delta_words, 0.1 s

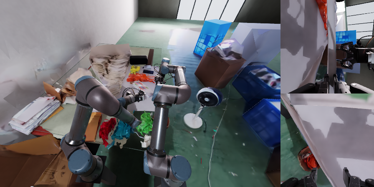R 221 830 928, -12 99 -11, -71 -1 70, 53. L 51 762 723, 66 37 66, 27 -93 26, 10. Camera 923, 1 72 69, 100 -1 0

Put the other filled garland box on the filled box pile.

R right 6 up 4 away 7 L left 3 up 11 near 1 tipaway 1 tipright 1 close 10
